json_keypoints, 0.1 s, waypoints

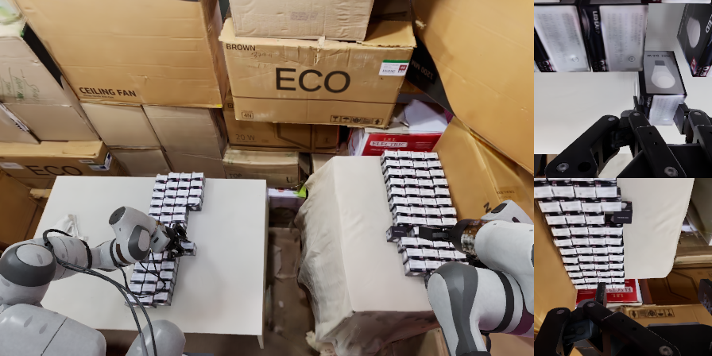R 347 -363 588, 46 0 -89, 0 100 0, 88. L 447 369 64, 0 -49 -87, 100 1 0, 32. Camera 27 41 1381, 49 2 -87, 4 -100 0
{"right": {"points": [291.1, -363.2, 694.3, 346.8, -417.0, 588.1, 346.3, -309.4, 587.8]}, "left": {"points": [446.6, 428.2, 168.6, 473.0, 369.6, 64.0, 421.1, 369.2, 63.9]}}

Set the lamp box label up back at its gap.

{"left": {"points": [450.9, 427.8, 169.4, 476.8, 369.5, 64.5, 424.8, 369.1, 64.7]}}
